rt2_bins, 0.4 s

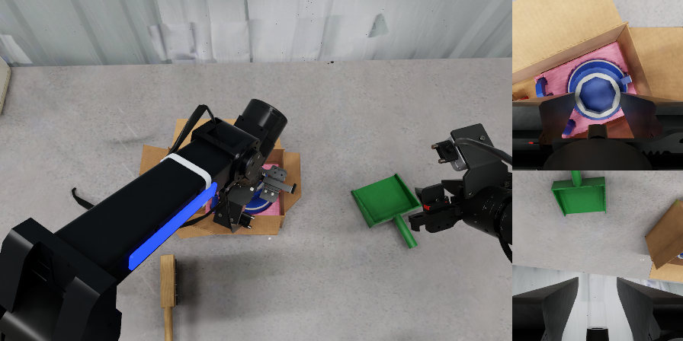R 282 -309 249, 56 9 -82, -16 99 1, 43. L 389 -52 107, 22 -13 -97, -51 -86 0, 54. Camera 139 -20 740, 38 -6 -92, -12 -99 1

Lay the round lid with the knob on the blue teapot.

0 128 128 128 128 128 128 135 128 128 119 128 128 128 220
